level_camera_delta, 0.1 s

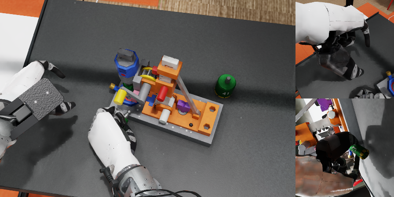R -62 740 268, 23 68 70, -90 -13 42, 24, tips 11 83 183, 0 123 182, -11 82 116, -28 85 117, -46 87 119. L -156 638 300, 55 81 23, 39 -1 -92, 58, tips 6 -66 187, -4 -142 183, -16 -84 118, -33 -83 117, -51 -87 118. Camera 765, 0 91 41, 100 0 0

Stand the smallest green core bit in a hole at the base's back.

R496473499502499500476 L500500500500500500504t500500500i500501500m500500500
